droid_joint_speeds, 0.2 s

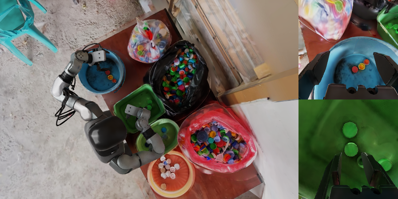R joints -79 -21 78 -15 -4 52 70, 177 37 42, -15 16 -97, 77 64 -1, 34. L joints 43 62 72 -16 -43 43 -65, 169 344 184, 65 -31 -69, -42 -91 1, 81. Camera 214 -11 1454, 4 6 -100, 88 -48 0

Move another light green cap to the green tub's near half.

[0.01, -0.02, -0.01, -0.02, 0.00, 0.01, 0.00, 0.58, 0.01, 0.00, 0.00, 0.00, 0.00, 0.00, 0.00, 0.00]
